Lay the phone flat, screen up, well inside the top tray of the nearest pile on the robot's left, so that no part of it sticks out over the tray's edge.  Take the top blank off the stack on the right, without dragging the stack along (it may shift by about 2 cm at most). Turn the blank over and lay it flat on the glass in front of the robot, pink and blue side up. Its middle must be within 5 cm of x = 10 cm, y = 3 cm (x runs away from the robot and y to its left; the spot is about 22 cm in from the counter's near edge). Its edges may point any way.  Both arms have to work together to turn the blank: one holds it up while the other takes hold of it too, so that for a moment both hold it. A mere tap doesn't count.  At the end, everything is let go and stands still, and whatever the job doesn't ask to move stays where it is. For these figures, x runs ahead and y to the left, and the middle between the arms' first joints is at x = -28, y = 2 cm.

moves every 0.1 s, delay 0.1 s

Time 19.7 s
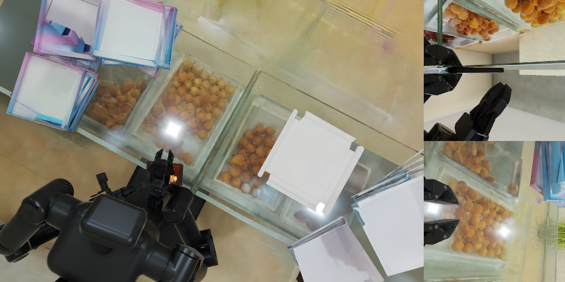C588 R454818251501575566597516480025e489794141 L435829216591500542500400500010e328761167

R532505504497517518500e495497486
R539504504498519519500e494496484
R548503502498522520500e493495482
R557502498499524520500e493494480
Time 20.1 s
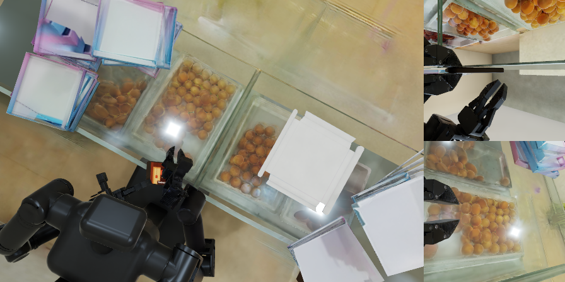C588 R468818253496576565579541456025e487793134 L435829216591500542500400500010e328761167

R566501495501526520500e493492477
R573500488502527519500e492491475
R580499481503529518500e492489475
R585497474504530516500e491488474
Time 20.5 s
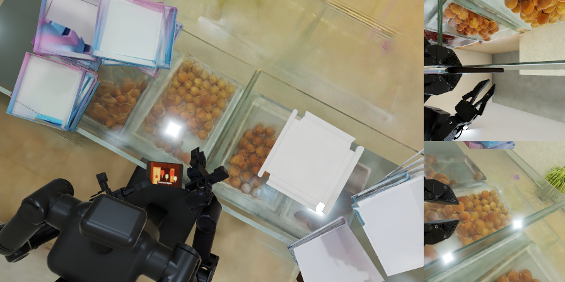C588 R497816250499572569542563435025e484789126 L435829216591500542500400500010e328761167

R588495465505530514500e491487474
R589492458505529512500e491486475
R587490450505529509500e492485476
R583486446506528506500e491484477
